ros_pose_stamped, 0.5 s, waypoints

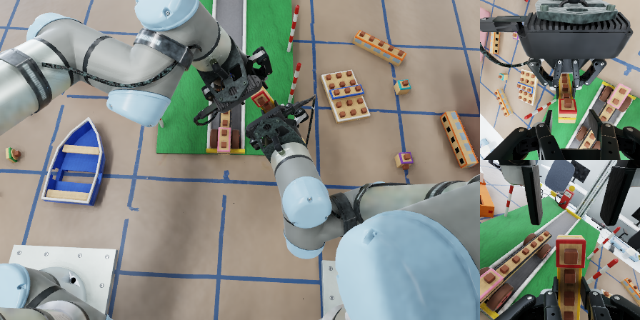R 429 -103 182, 87 17 -47, 40 -80 45, 32. L 417 -56 269, 18 -41 -90, -40 80 -44, 55. Camera -4 -44 900, 39 1 -92, 5 -100 1
right_pose: {position: {x: 0.4286, y: -0.1028, z: 0.1815}, orientation: {x: 0.800, y: 0.306, z: 0.508, w: 0.087}}
right_gripper: {position: 0.0317}
left_pose: {position: {x: 0.4167, y: -0.0563, z: 0.2686}, orientation: {x: -0.222, y: 0.948, z: -0.225, w: 0.041}}
left_gripper: {position: 0.0548}

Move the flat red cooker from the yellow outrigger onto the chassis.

right_pose: {position: {x: 0.4285, y: -0.1030, z: 0.1812}, orientation: {x: 0.801, y: 0.306, z: 0.508, w: 0.087}}
right_gripper: {position: 0.0000}
left_pose: {position: {x: 0.4116, y: -0.0423, z: 0.2992}, orientation: {x: -0.222, y: 0.948, z: -0.225, w: 0.040}}
left_gripper: {position: 0.0552}
